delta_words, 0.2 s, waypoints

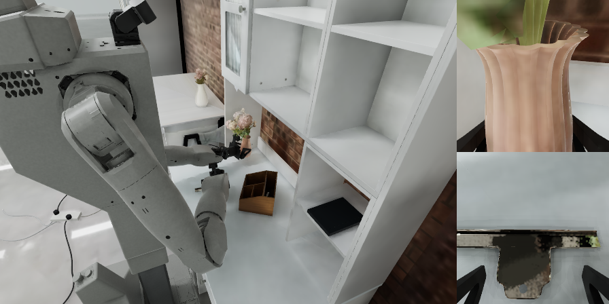R -71 889 987, -12 78 61, 98 -1 21, 89. L 106 854 1291, 81 14 57, 57 1 -82, 67. Camera 940, 0 56 83, 100 0 0

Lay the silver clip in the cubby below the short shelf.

R left 2 down 22 away 4 ccw 1 tipleft 1 open 1 L right 0 close 7
